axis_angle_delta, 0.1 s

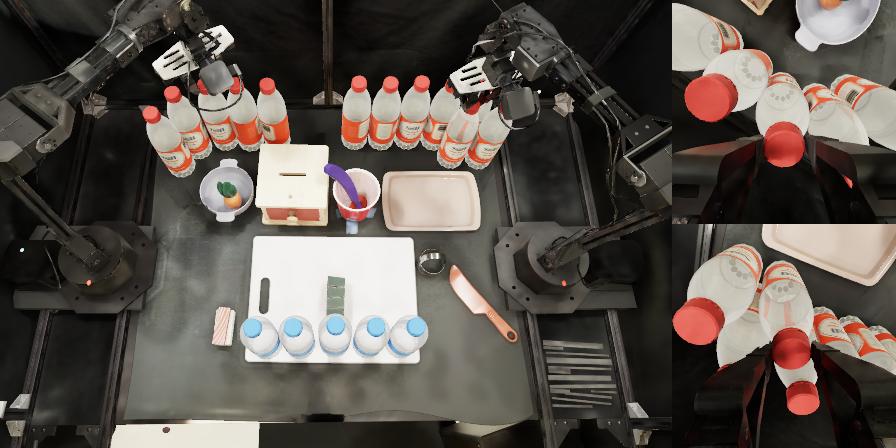R 279 -294 225, 0 0 -100, -38 92 0, 30. L 325 246 220, 0 1 -100, -62 78 1, 30. Camera -291 -10 1020, 37 -1 -93, 0 -100 1

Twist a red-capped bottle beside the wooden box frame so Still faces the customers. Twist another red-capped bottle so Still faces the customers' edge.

right position: -0.2 -0.5 -0.6; rotation: -0.16 0.11 0.98 1.3; gripper: 2.1
left position: -0.3 0.0 -0.2; rotation: -0.28 -0.03 -0.96 2.2; gripper: 2.2
